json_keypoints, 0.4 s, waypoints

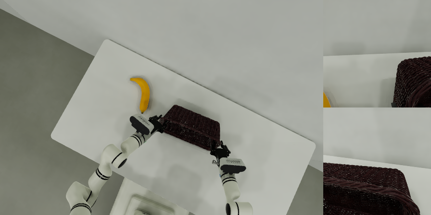R 462 -133 128, 66 32 -68, 29 -94 -17, 32. L 467 146 131, 66 -32 -68, -30 -94 14, 32. Camera 392 124 1292, 11 4 -99, 38 -92 0
{"right": {"points": [382.6, -171.3, 209.9, 454.0, -108.1, 132.6, 469.1, -156.9, 124.0]}, "left": {"points": [387.4, 184.1, 212.2, 458.7, 121.6, 134.3, 474.5, 170.3, 126.8]}}

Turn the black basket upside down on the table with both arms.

{"right": {"points": [413.5, -171.6, 235.1, 457.5, -109.6, 138.5, 473.7, -159.2, 128.7]}, "left": {"points": [417.8, 186.3, 237.3, 460.9, 123.6, 140.9, 478.5, 172.3, 131.4]}}
